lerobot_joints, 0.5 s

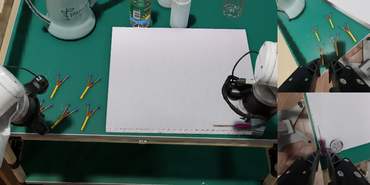R joints -44 -54 49 -80 -42 36 89, 513 -228 67, 18 1 -98, 97 -19 18, 19. L joints 69 -62 -79 -91 49 57 -76, 507 275 50, 39 -4 -92, -63 -74 -24, 17. Camera 26 14 870, 56 1 -83, 4 -100 1
{"right_j1.pos": -44.1, "right_j2.pos": -54.4, "right_j3.pos": 48.8, "right_j4.pos": -80.4, "right_j5.pos": -42.4, "right_j6.pos": 36.0, "right_j7.pos": 89.2, "right_grip.pos": 22, "left_j1.pos": 69.0, "left_j2.pos": -62.3, "left_j3.pos": -79.0, "left_j4.pos": -91.2, "left_j5.pos": 48.6, "left_j6.pos": 56.9, "left_j7.pos": -75.7, "left_grip.pos": 20}

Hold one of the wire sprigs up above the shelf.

{"right_j1.pos": -29.0, "right_j2.pos": -56.4, "right_j3.pos": 31.7, "right_j4.pos": -63.0, "right_j5.pos": -28.2, "right_j6.pos": 21.7, "right_j7.pos": 89.5, "right_grip.pos": 21, "left_j1.pos": 60.5, "left_j2.pos": -58.7, "left_j3.pos": -72.3, "left_j4.pos": -82.3, "left_j5.pos": 49.1, "left_j6.pos": 51.4, "left_j7.pos": -84.0, "left_grip.pos": 20}
